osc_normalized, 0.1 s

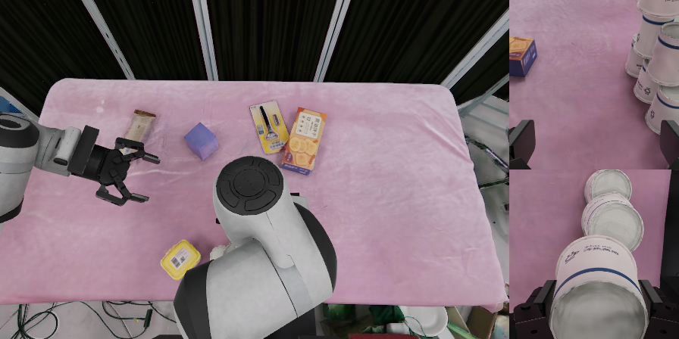R 323 -15 249, -2 -1 -100, -100 -4 2, 54. L 460 219 216, -13 -86 -50, -99 15 0, 85. Camera 233 -16 863, 37 0 -93, 1 -100 1

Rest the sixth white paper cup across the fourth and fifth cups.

[-0.017, -0.001, -0.016, 0.000, 0.000, 0.000, -0.27, 0.000, 0.000, 0.000, 0.000, 0.000, 0.000, -1.00]
